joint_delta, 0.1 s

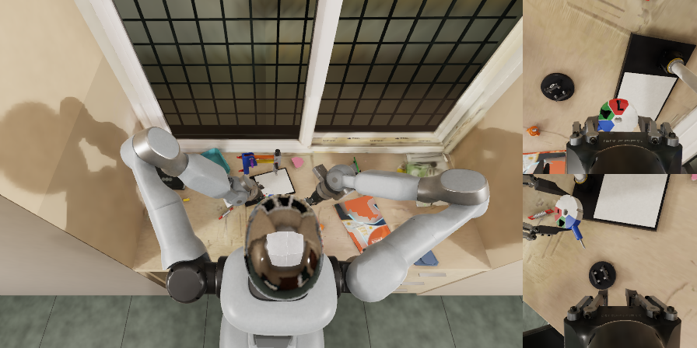R joints 42 37 -103 118 129 -40 20, 356 -128 150, 3 33 -94, 50 -82 -27, 26. L joints 128 67 -57 -121 72 -4 20, 425 26 145, 36 -37 -86, 87 47 17, 60. Camera -151 26 1309, 50 2 -86, 0 -100 -2

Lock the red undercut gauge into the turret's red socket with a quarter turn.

R522552453545573549602501 L500500500500500500500459
